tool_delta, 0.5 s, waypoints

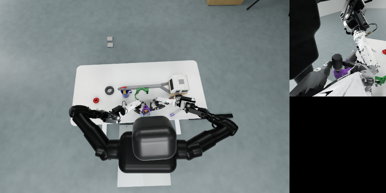R 59 942 265, -82 26 -51, -51 6 86, 20, tips -17 121 198, -18 161 214, -29 117 165, -49 121 160, -70 124 156. L 18 1050 288, 84 50 -22, 26 -1 97, 39, tips 19 100 206, 21 169 209, 30 114 158, 51 119 153, 72 125 149. Camera 1207, 1 94 35, 100 -1 0

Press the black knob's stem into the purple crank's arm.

R492500502500500500480t500499500i500501500 L500500500500500500461t500499500i500500500m500500500
